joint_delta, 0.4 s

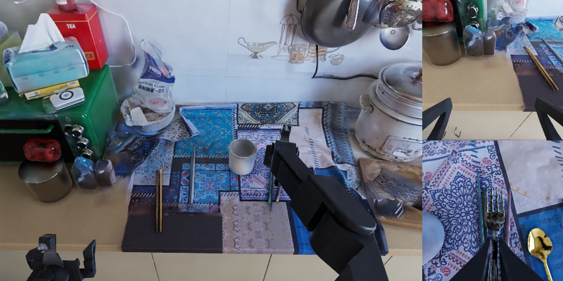R joints -67 14 70 -33 -74 -31 47, 703 -244 57, 48 -12 -87, -25 -97 -1, 11. L joints -14 -17 16 123 24 -4 -44, 369 322 126, 94 -1 -35, 0 -100 2, 99. Camera -2 -21 872, 70 1 -71, 1 -100 1

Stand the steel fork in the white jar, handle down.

R500500501501501497499489 L500500500500500500500499
